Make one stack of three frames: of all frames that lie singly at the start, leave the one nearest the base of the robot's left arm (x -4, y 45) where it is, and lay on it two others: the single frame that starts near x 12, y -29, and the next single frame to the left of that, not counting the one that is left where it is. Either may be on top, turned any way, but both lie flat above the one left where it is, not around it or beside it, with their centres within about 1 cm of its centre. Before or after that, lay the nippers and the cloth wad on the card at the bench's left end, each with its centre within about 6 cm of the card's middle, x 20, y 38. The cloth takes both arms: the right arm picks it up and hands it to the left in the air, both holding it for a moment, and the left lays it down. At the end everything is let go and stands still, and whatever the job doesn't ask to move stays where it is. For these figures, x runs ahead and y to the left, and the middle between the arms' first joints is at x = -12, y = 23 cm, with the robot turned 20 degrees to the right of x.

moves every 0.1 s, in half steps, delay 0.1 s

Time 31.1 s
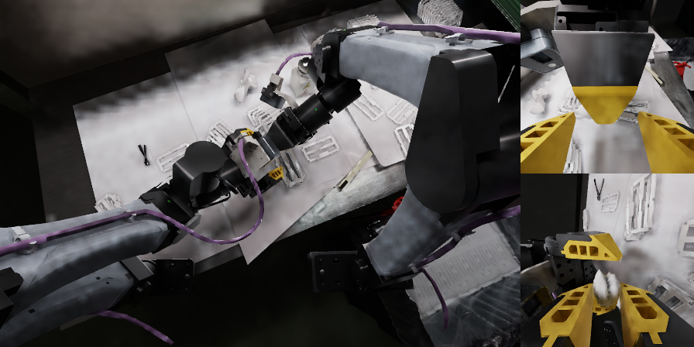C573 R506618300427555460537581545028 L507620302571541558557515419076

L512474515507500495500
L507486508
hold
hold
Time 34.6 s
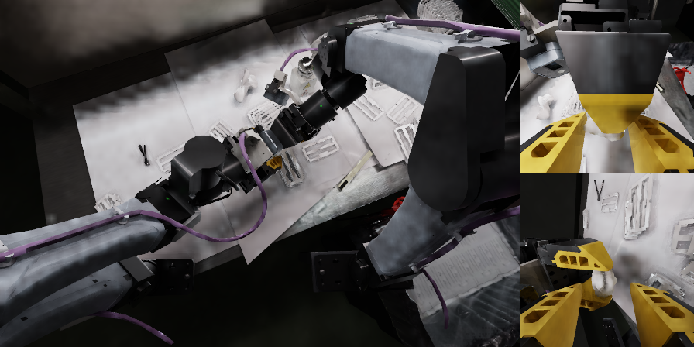C573 R510615304427558462538579548059 L507615302570540559558516420047

R581490543518504478500 L431528477469488522500
R581502539520502474500 L412540478465486525500
R581506543524502474500 L407544476464488527500
R582510546527502473500 L403542474463492524500
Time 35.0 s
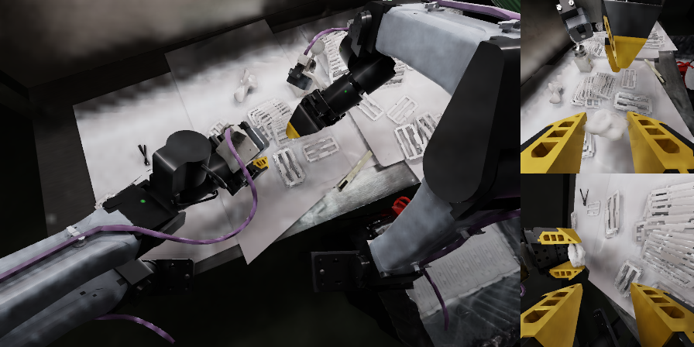C573 R522615310433568470547571553059 L496615302562550560564513424047

R584514551529504474500 L409542468463496524500
R583518558533504474500 L411542464463500524500
R582520564536504473500 L416540458464502522500
R584520569539502472500 L417538456463504520500
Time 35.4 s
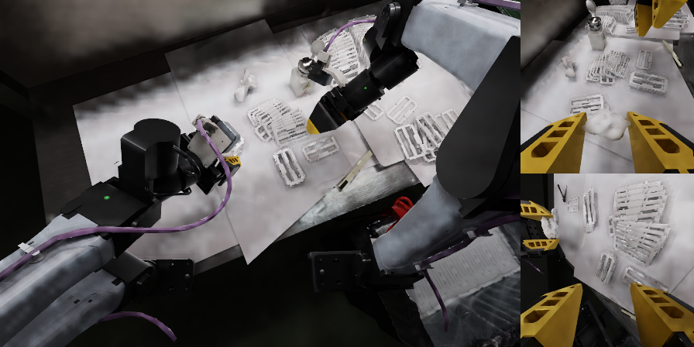C573 R534619315440577478557560557059 L482618302551563558569510428047

R585518572539502471500 L418536454463504520500
R586518575539504471500 L421532453464506518500
R587518575539504471500 L423530452465506516500
R589518576541504472500 L424530451463506515500
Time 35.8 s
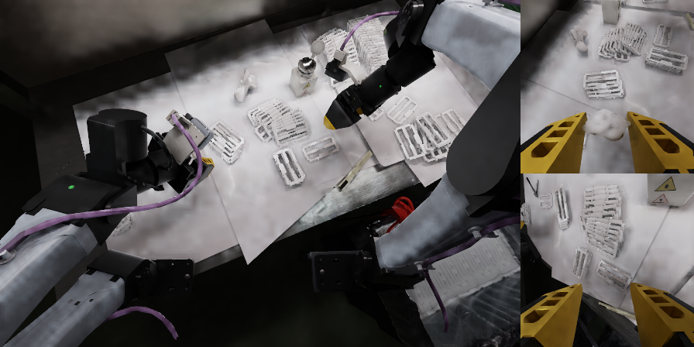C573 R544622321449585488563547562059 L469621301542573553571509431047

R591518577542504470500 L428532448461506514500
R591518577540506469500 L429534446460506513500
R590520575538506470500 L431532445461506512500
R591522573538506470500 L433532446462504510500
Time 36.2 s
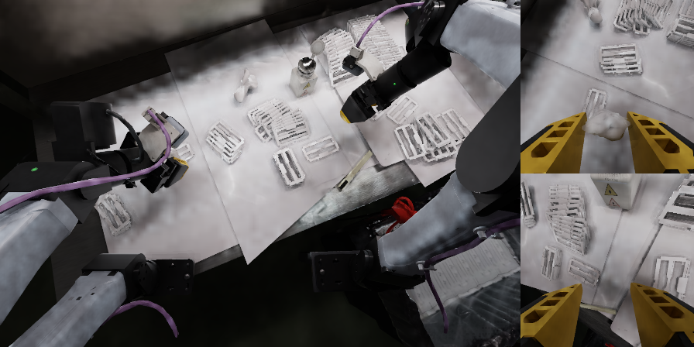C573 R557626330461592505570526566059 L453624300531584544574508433047

R592524571538506470500 L435530447462504508500
R587526564532506471500 L438538446464504509500
R576526558529506474500 L439544447464502509500
R555520546523504480500 L463536450470504507500
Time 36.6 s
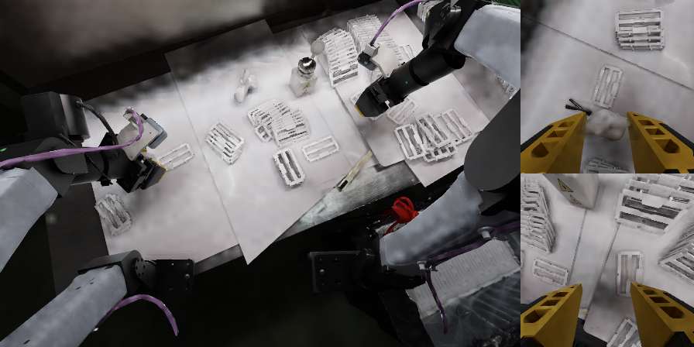C573 R568628337472594518574509567059 L440628298524590535575505435047

R537518534516502486500 L473540455470502507500
R524514523509502491500 L480540459472500506500
R520512519508502493500 L480544461472498506500
R518512518507502495500 L486542461472496506500
